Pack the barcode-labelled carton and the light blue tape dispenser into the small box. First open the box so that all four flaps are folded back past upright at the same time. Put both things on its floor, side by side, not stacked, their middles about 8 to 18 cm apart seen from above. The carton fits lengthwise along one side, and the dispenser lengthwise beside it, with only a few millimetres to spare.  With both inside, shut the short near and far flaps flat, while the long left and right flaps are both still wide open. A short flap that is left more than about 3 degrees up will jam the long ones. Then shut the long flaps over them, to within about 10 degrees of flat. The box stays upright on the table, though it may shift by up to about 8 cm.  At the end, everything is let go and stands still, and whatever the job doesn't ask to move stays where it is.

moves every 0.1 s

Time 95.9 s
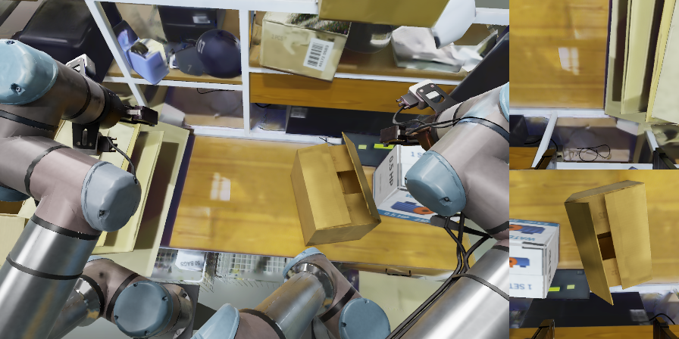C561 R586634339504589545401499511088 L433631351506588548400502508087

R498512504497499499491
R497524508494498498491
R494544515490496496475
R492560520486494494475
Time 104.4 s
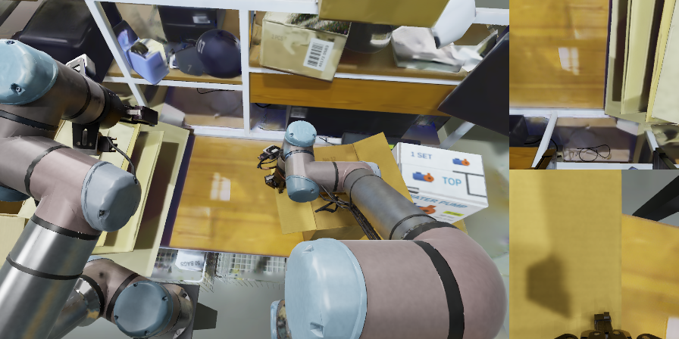C561 R525723351492600498401492487000 L433631351506588548400502508087

R513478502
R525467504502500500500
R534459506504500500500
R547466508511501500500
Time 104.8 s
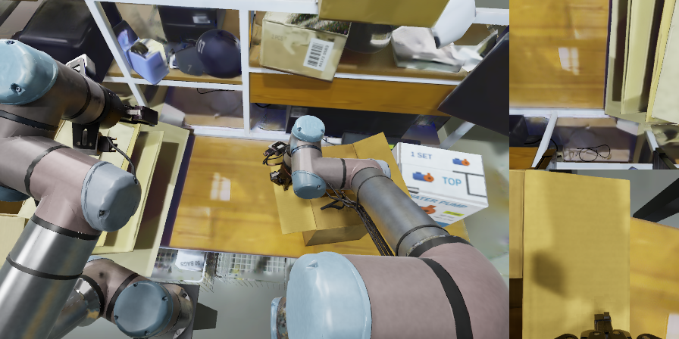C561 R530716352492600499401492487000 L433631351506588548400502508087

R558474510518501500500
R574491512528501500500
R587504514537502500500
R594513515542502499500
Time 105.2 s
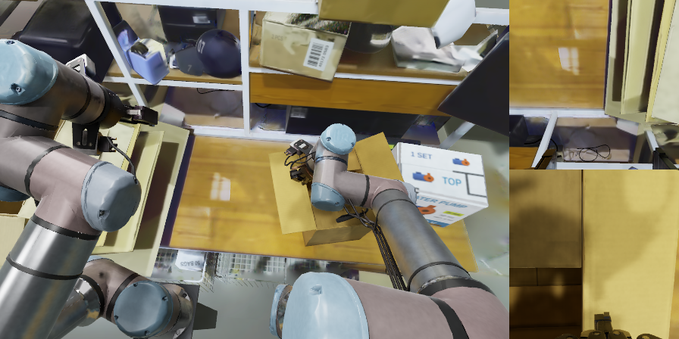C561 R546713355490598520401493487000 L433631351506588548400502508087

R598517515545502499500
R586519515540502498500
R573520514535502498500
R551526519525501498500
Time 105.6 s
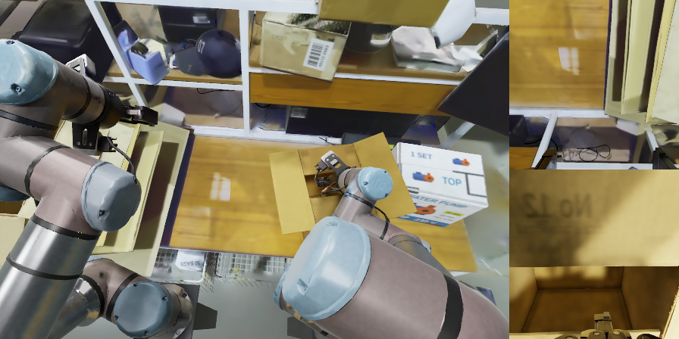C561 R567718360491585551401497487000 L433631351506588548400502508087

R533533525517501498500
R518535527510500499500
R508535528506500499500
R503517524
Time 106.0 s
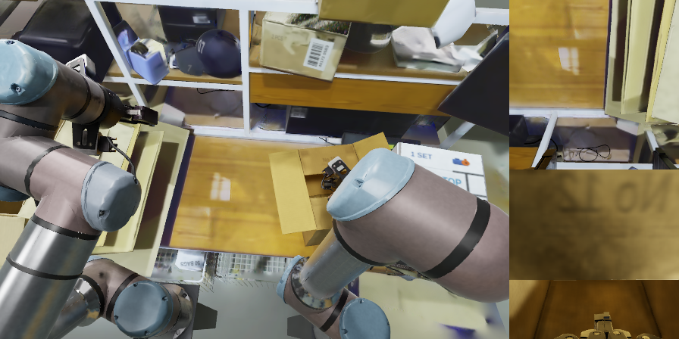C561 R573725365492580560401499487000 L433631351506588548400502508087

R500499521
R499483516
R499472513
R499464513
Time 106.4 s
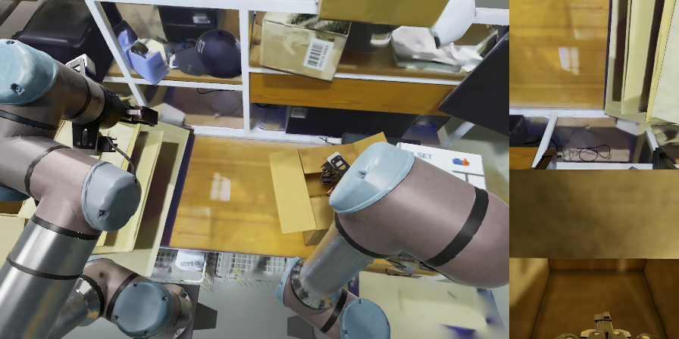C561 R573724370492579561401500487000 L433631351506588548400502508087

R499459513
R499459515
R499460517
R498463519
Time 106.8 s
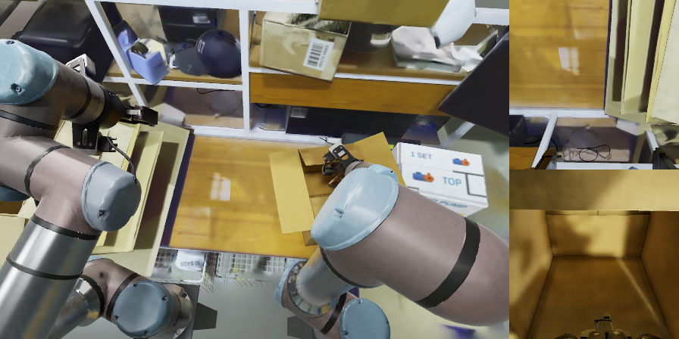C561 R572716372492579561401500487000 L433631351506588548400502508087

R498466522
R498468525
R497469528
R497471531
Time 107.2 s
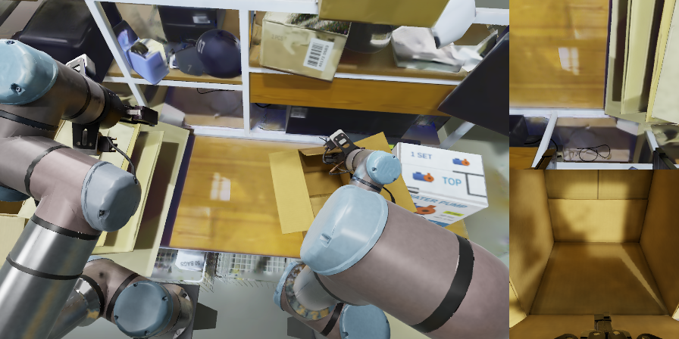C561 R572707378492579561401500487000 L433631351506588548400502508087

R497472534
R496478536
R496483537
R495497545
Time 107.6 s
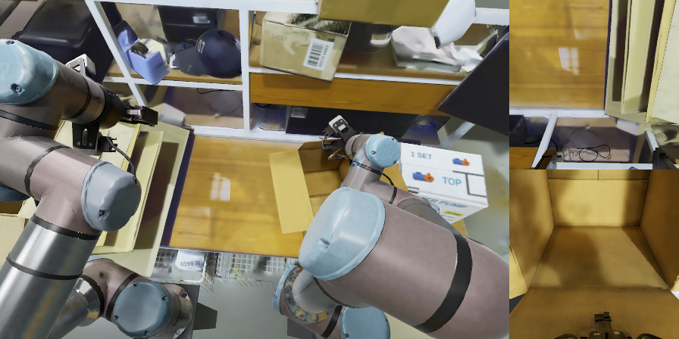C561 R571702387492579561401500487000 L433631351506588548400502508087

R494508552
R494523558 L500501513503497501500
R493535561 L500502525506494501500
R494541555 L500503543510489503500
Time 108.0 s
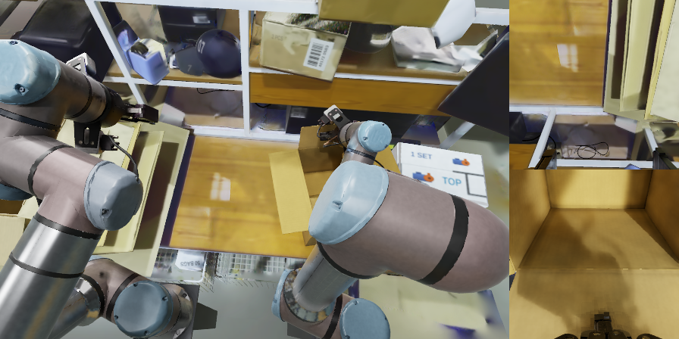C561 R569704398492579561401500487000 L433631353505587549400502507087

R494544549 L500504557514485503500
R497532527 L501505573517481504500
R499520507 L501506585520478505500
R503504477497500499500 L501506593522476506500
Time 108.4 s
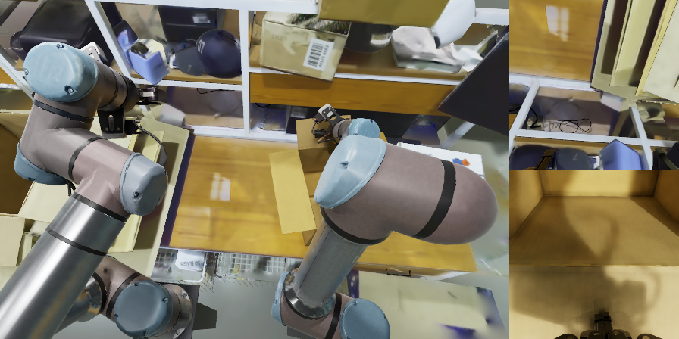C561 R568714407492579561401500487000 L432632370493579561400498492087

R506493453493500499500 L501507598524475506500
R508492438481500498500 L501507600524475506500
R509495431470500496500 L501507600525474506500
R508501431460500495500 L500507594523476506500
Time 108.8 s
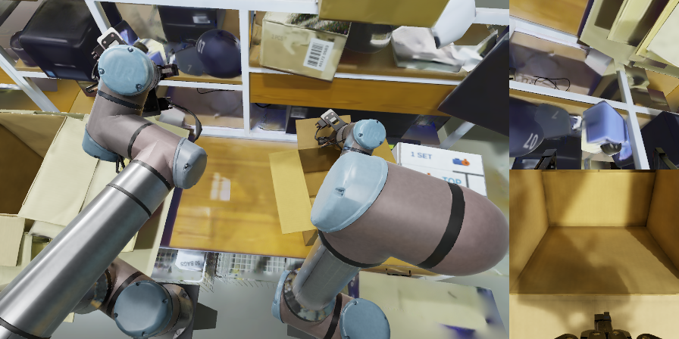C561 R570713397493584554401500487000 L432634391477567571404496473087

R508505432452500494500 L500506588522477505500
R507506434448500494500 L500504576519480505500
R507507435446500493500 L500504567517482504500
R507506435444500493500 L500503547512487503500
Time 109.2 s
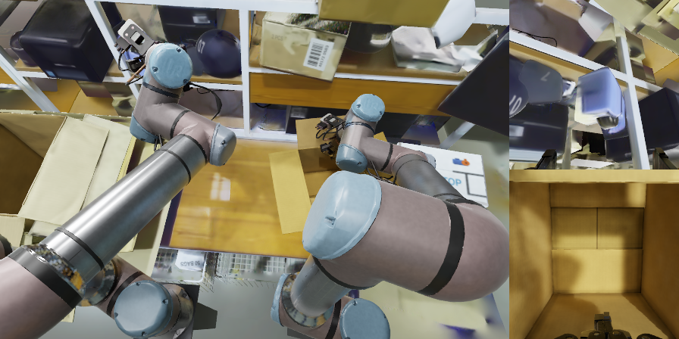C561 R572715379498599511401499488000 L432635414460552576411498454087

R507507436444499493500 L501502530508492502500
R507507439446499493500 L501501517504496501500
R507507442448499494500 L501501508502498500500
R507517444457499494500 L501500504
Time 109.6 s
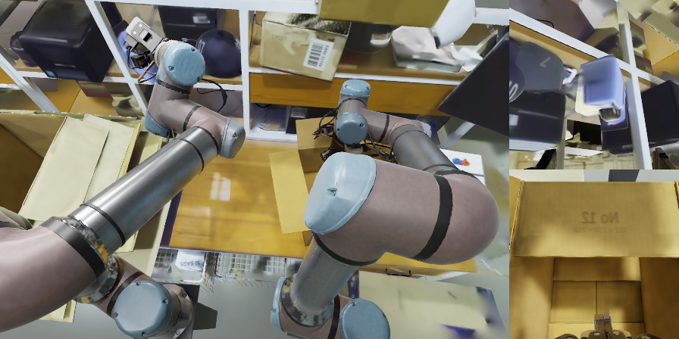C561 R574718363504594466401499488000 L432635419455547576414500449087

R507527446465499495500 L500500502
R507534452476499497500
R506539458486499498500
R504526467492500499500
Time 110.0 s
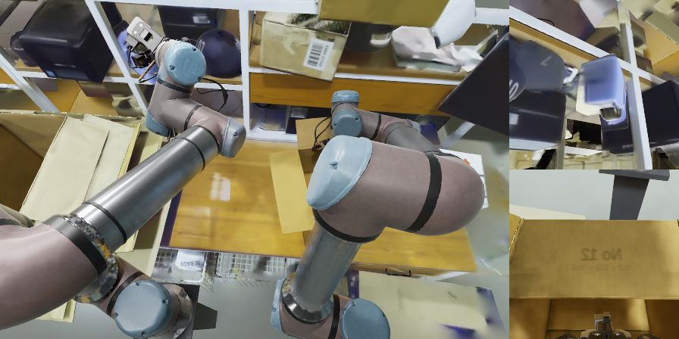C561 R575725352507583445401500487000 L432635420455547576414500449087

R504512474496500499500
R503489480500500500500
R503471484503500500500
R503451480508500501500
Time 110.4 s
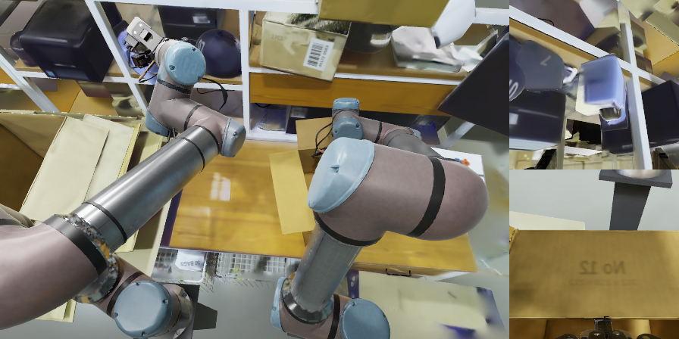C561 R576724346507583444401500487000 L432635420455547576414500449087

R504437474512500501500
R505433461515500502500
R506433450517500502500
R507444437518500502500
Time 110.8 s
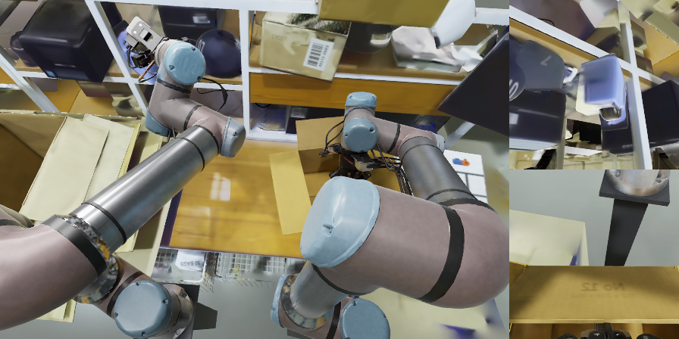C561 R577710340506588452401499487000 L432635420455547576414500449087

R508454427519500502500
R509473420520500502500
R509489416520500502500
R509509421520500501500
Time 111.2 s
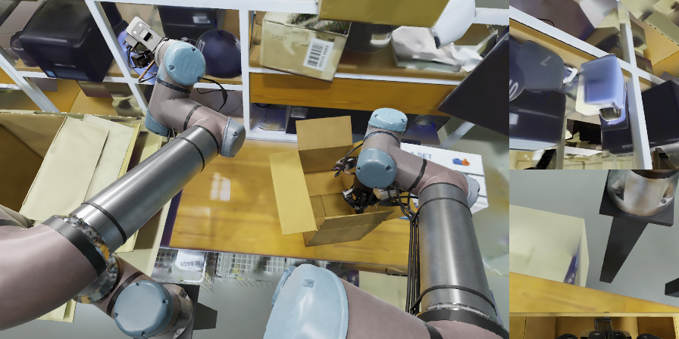C561 R580700319503595468401499487000 L432635419455547576414500449087

R508523427519500501500
R506532440516500501500
R505536452514500501500
R503528468510500500500
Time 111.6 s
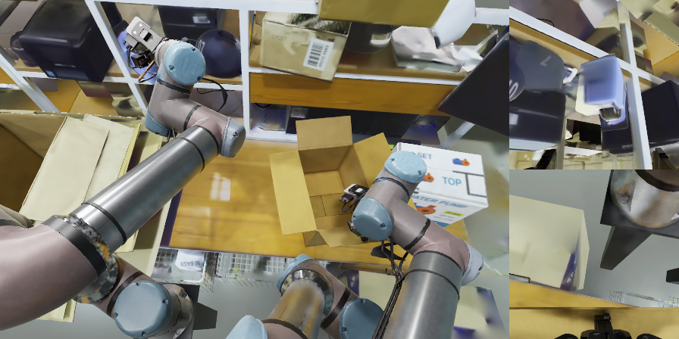C561 R581706303502598482401499487000 L432635419455547576414500449087

R502520481506500500500
R501511490503500500500
R501506496
R501502498
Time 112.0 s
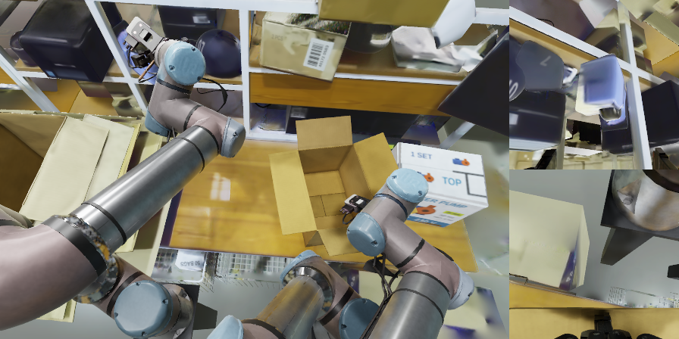C561 R582710300501599486401500487000 L432635419455547576414500449087

hold
hold
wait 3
R501490506 L499504503500499500500
R503479511 L498508505499497500500
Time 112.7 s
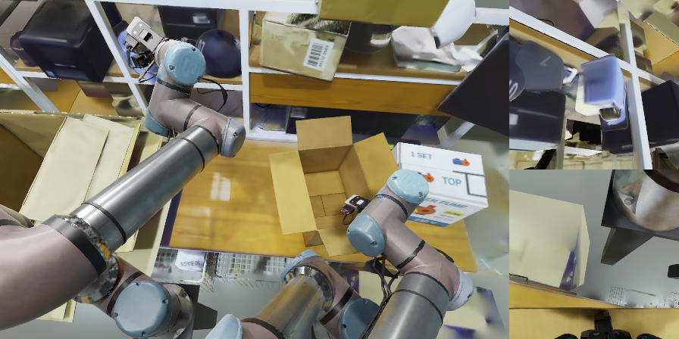C561 R582709300502599486401500488000 L432636420455547576414500449087

R507459521501498500500 L496514509498496500500
R510442530502496501500 L495517512498494500500
R517434540506486503514 L493524516497492500500
R522430547510476505500 L492528519496491500500
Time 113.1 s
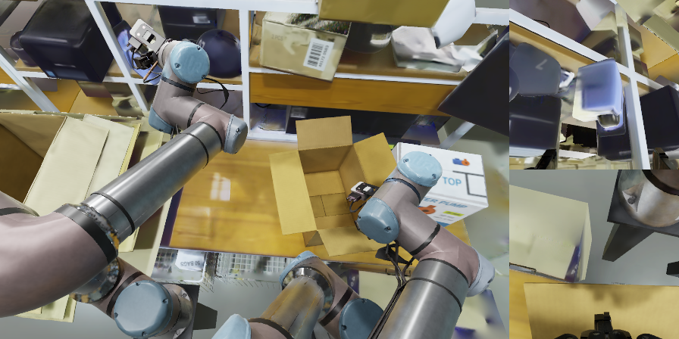C561 R584700305501599487401500485000 L431639422452548573416499446087

R526437549515465507509 L490534522495489500500
R529444549518458508509 L489538524494488500500
R531451547520454509505 L488540525494487500500
R532455546521452509500 L488541526494487499500
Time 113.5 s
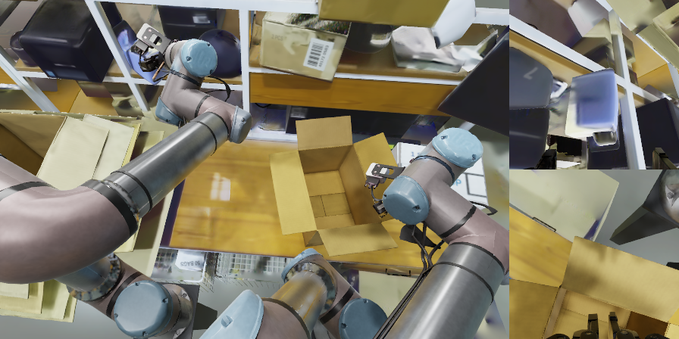C561 R591684318496600501412497452010 L429649428445552565422496437087

R532458545521451510506 L489538524495488499500
R532459545521450510508 L489535523495489499500
R532459545522450510510 L491529521496490500500
R532460544522450510509 L492525520497492500500
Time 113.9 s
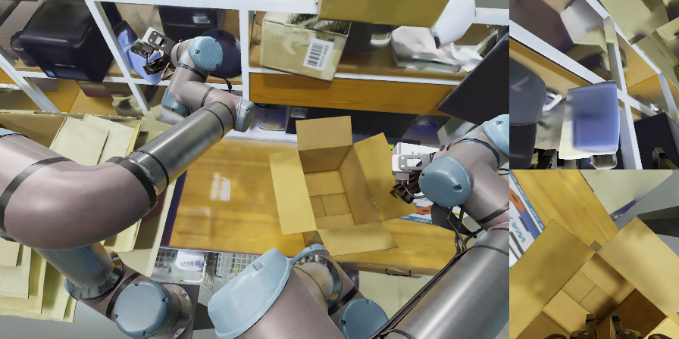C561 R598674329484598514439501421016 L426657433439555558428494430087

R532460544522450510510 L493518521498494500500
R532460544522450510509 L494514521498496500500
R531460543522451509510 L495509522
R530461542521452509508 L495506523
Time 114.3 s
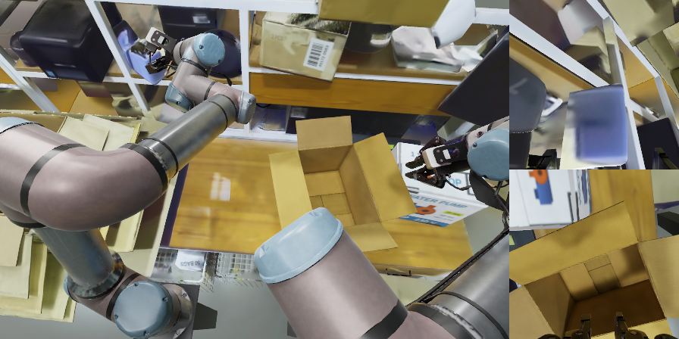C561 R605664340468592521476513404025 L425661438437556554431493428087

R527465538519457509508 L496505522
R525468534517461508507 L496504521
R518477525512472506500 L497502516
R512485516508482504500 L498501510
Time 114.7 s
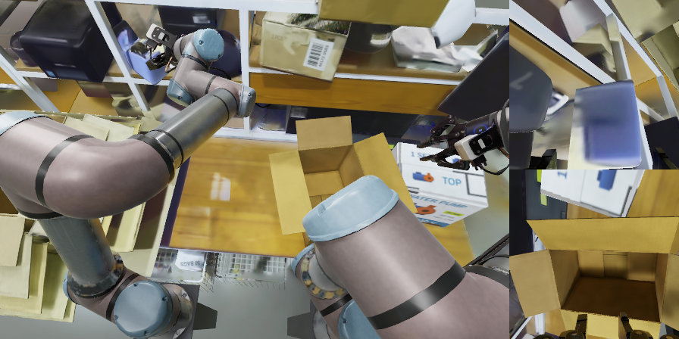C561 R611657348455587521506527404031 L424662443437556554432493427087

R506492509505490502500 L499500506
R502496505503495501500 L500500503
R501498503
hold
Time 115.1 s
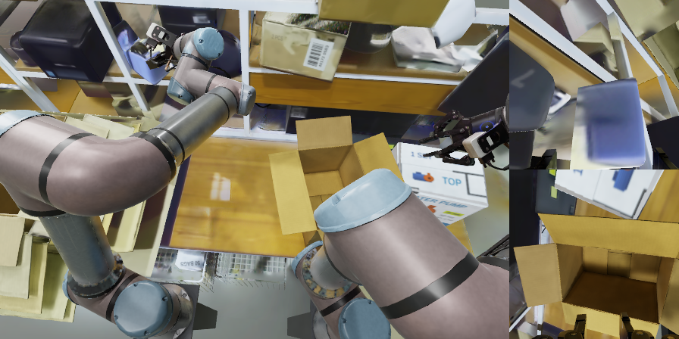C561 R612655349452585521512530405033 L423662444437556554432493427087

hold
hold
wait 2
L495501504
L490501507
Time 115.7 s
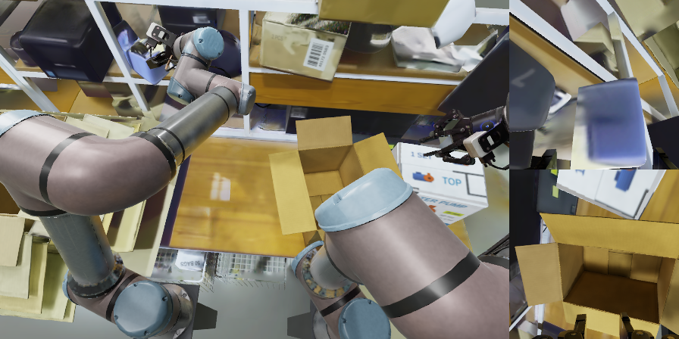C561 R612655350452585521512530405033 L423662444437556554432493427087

L486502510
L484503512
L483504514
L483504514
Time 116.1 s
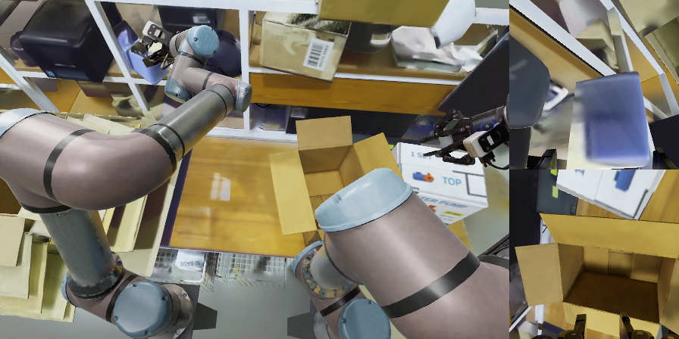C561 R613655350452585521512530405033 L420663447437556554432493427087

L483505514
L484505514
L484505514
L484505514
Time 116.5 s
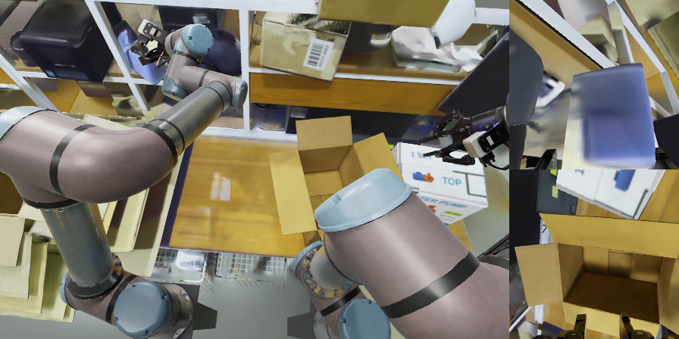C561 R612655350452585521512530405033 L416664450437556554432493427087

L484505515
L483505515
L483505515
L484505514
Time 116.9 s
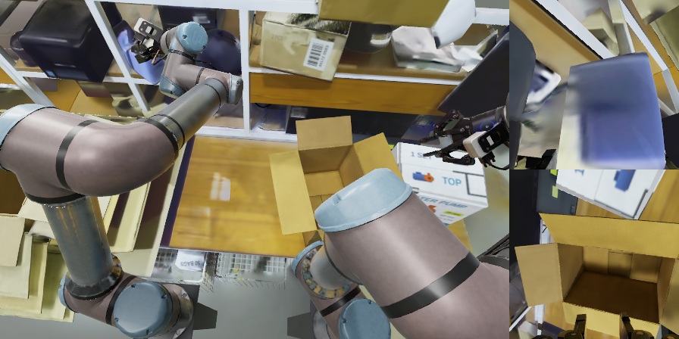C561 R612655350452585521512530405033 L412665454437556554432493427087

L488504511
L492502507
L495501504
L498501502
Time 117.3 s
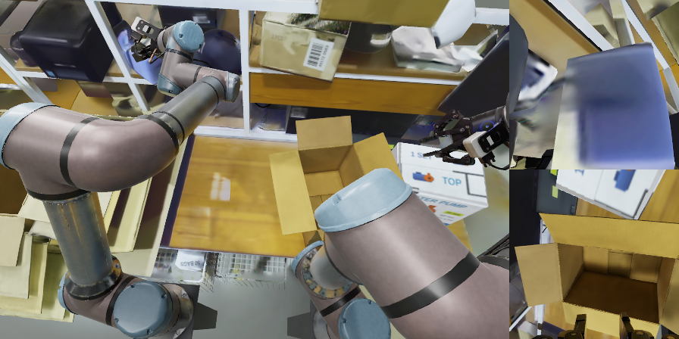C561 R612655350452585521512530405033 L409666456437556554432493427087

hold
hold
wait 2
L500500500500499500460
L500500500500499500460
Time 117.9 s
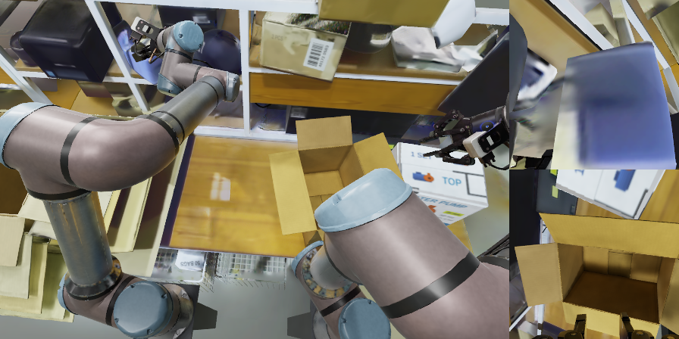C561 R612655350452585521512530405033 L409666456437556554432493427087

L500500500500499500460
hold
L500500500500500500460
L500500499500500500460
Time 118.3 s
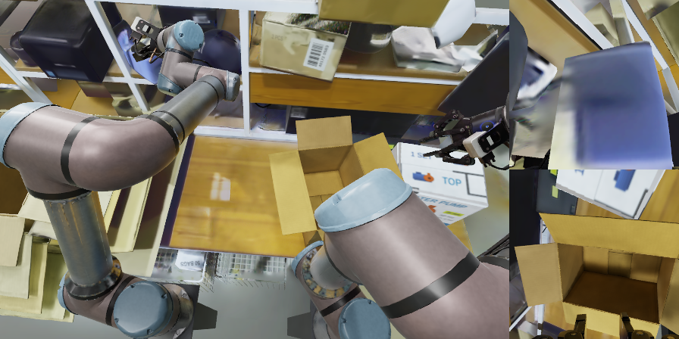C561 R612655350452585521512530405033 L409666456437556553432493427083

L500500499500500500460
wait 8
L502495499500501500490
L504490499500502500490
L506488494500507500490
L507486490500513500490
L506487486501519500490
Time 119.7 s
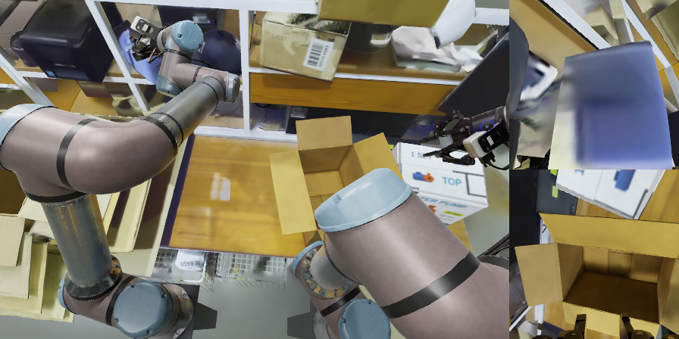C561 R612655350452585521512530405033 L410664455439556556429492430083

L505491485501523500490
L503493483501531500490
L502494481501539500490
L502495481501542500490
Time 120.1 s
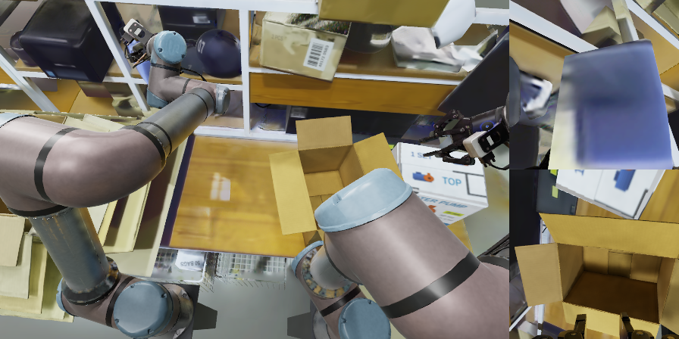C561 R612655350452585521512530405033 L411664451455557569414493449083

L502495481502543500490
L502496484502536500490
L502498487502528501490
L501501491502518501490
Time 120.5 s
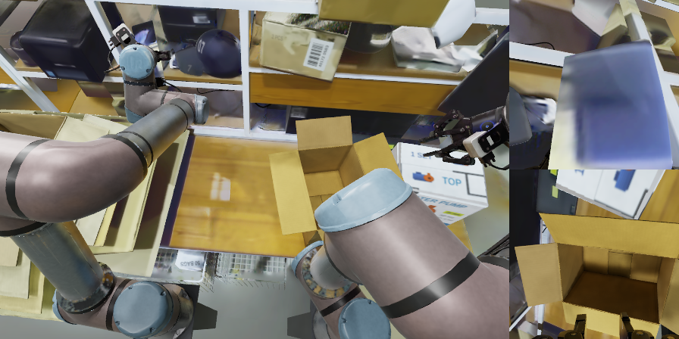C561 R612655350452585521512530405033 L412664447478557579403493478083

L500505495502511501490
L500504497501506500490
L500503499501503500490
L500502500
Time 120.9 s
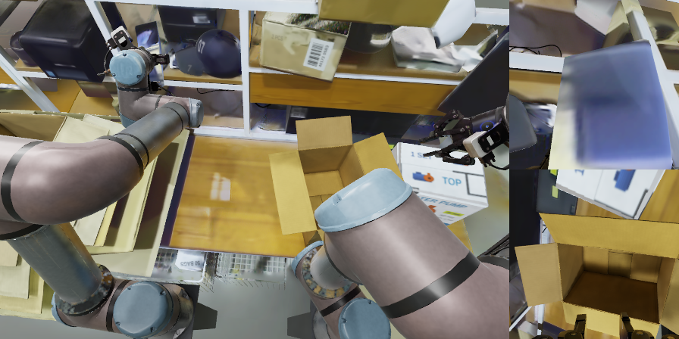C561 R612655350452585521512530405033 L412665446483556581401493485083

hold
hold
hold
hold
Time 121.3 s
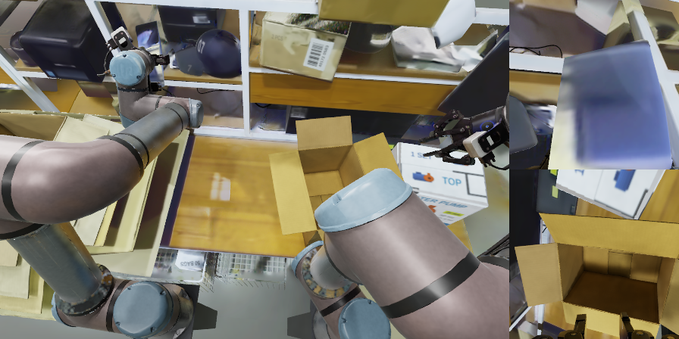C561 R612655350452585521512530405033 L412665446484556581401493485083

L500500500500500500514
L500500500500500500505
L499500501493500499505
L498499502486499498505
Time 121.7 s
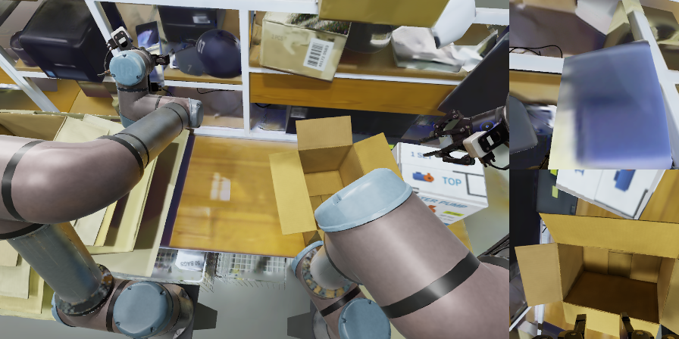C561 R612655350452585521512530405033 L412666447484557580401493485085

L497500505478498497500
L496498508472498496500
L495500512468497495500
L495502515465497495500
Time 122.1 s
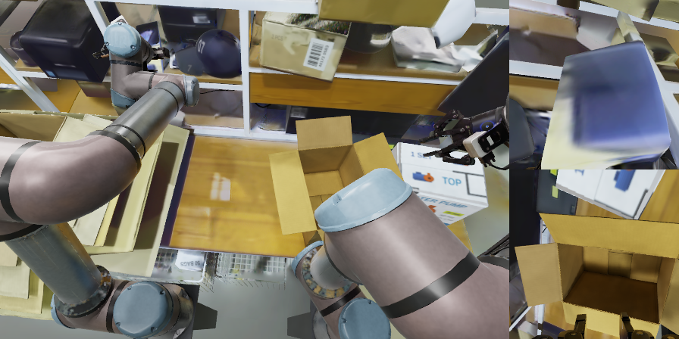C561 R612655350452585521512530405033 L412666449485573566401493485087

L495505515466497495500
L496505515467497495500
L497503510476498497500
L498502506484499498500
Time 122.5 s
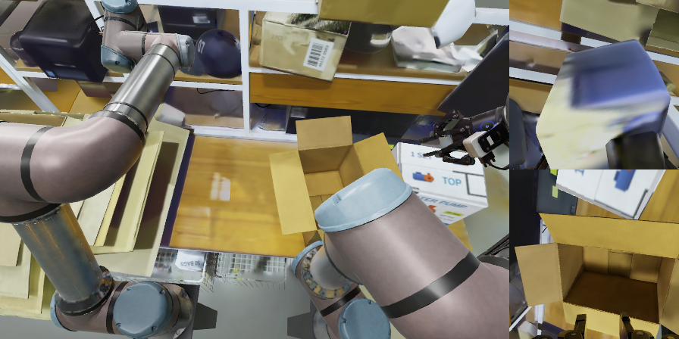C561 R612655350452585521512530405033 L411668453487589544401493485087

L498500503491499499500
L499500501496500499500
hold
hold
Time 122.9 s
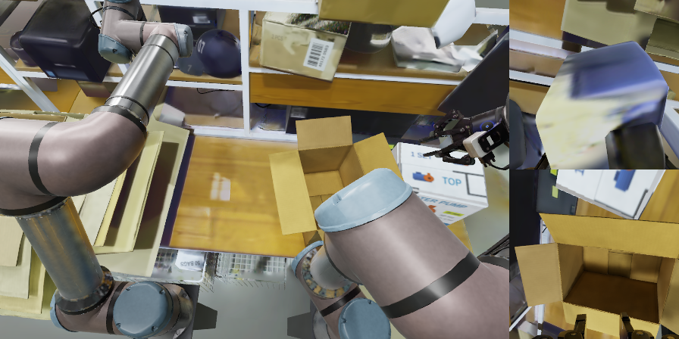C561 R612655350452585521512530405033 L411668453488591540401493485087

hold
L499499500500500500460
L499499500500500501460
L499499500500500501460
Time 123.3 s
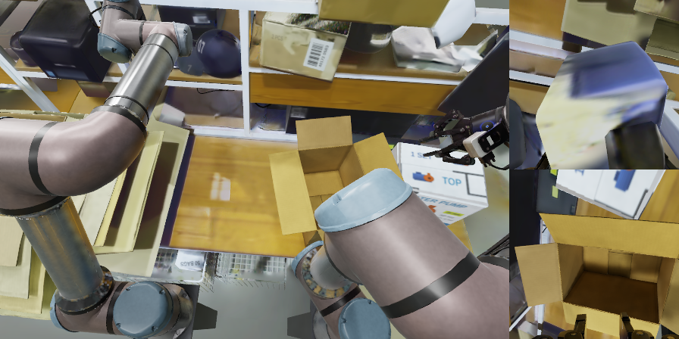C561 R612655350452585521512530405033 L410668453488591539401493486085

hold
L500500500500500500460
L501500500500500500460
L501500500500500500460
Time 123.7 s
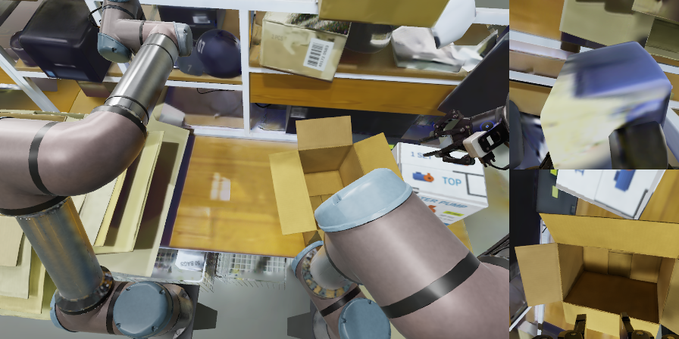C561 R612655350452585521512530405033 L410668453488591539401493485082

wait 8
L501495495
L502491489
L505491474
L507491461
L510493444
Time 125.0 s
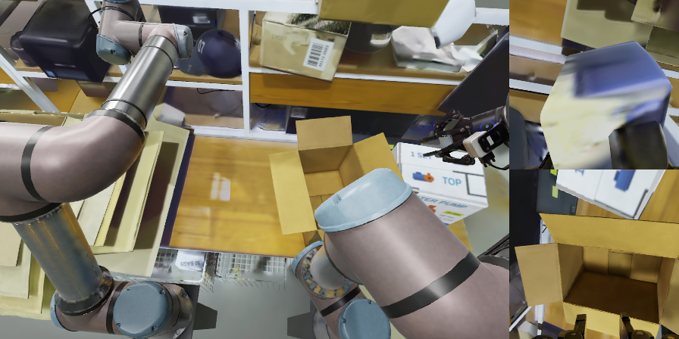C561 R612655350452585521512530405033 L411667448488591539401493485082

L512494432
L514495423
L515496417
L521497417501503500490
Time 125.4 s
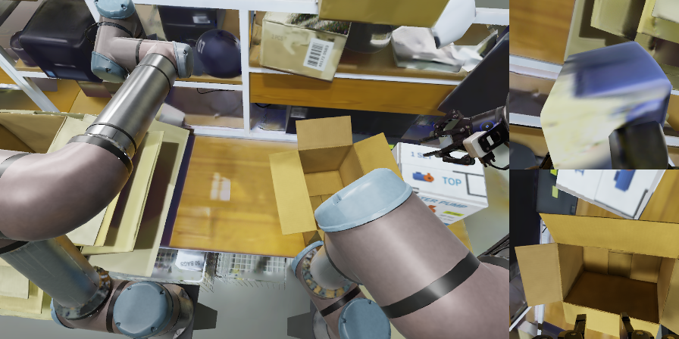C561 R612655350452585521512530405033 L415665430488591539401493486082

L527498417500506499490
L541499422500515499490
L553501426500522499490
L571503436499534498490
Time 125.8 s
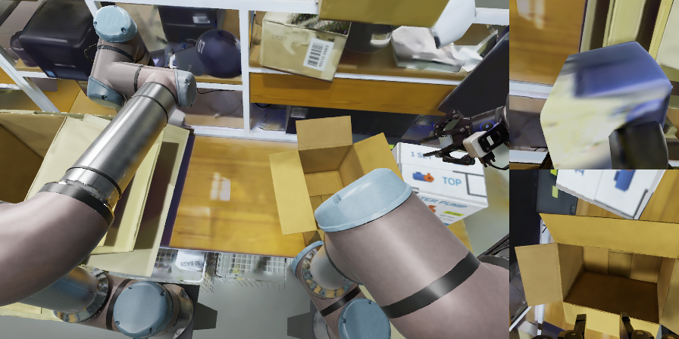C561 R612655350452585521512530405033 L424665411492592539400493496082

L584505444499542498490
L595506452498549497490
L602506457498553497490
L605506460498555497490
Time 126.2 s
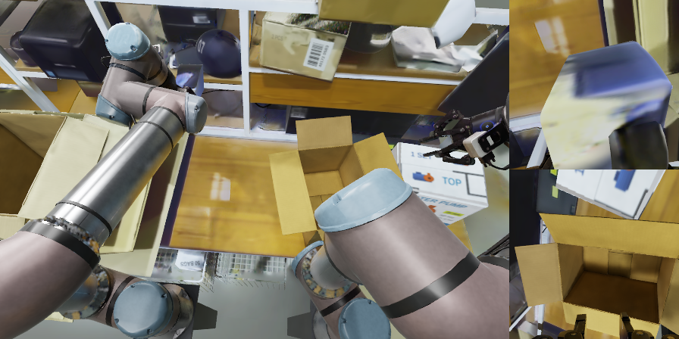C561 R612655350452585521512530405033 L442667401507592538404495528082

L606506461498556497490
L605506462498556497490
L604507462498556497490
L601507463497556498490
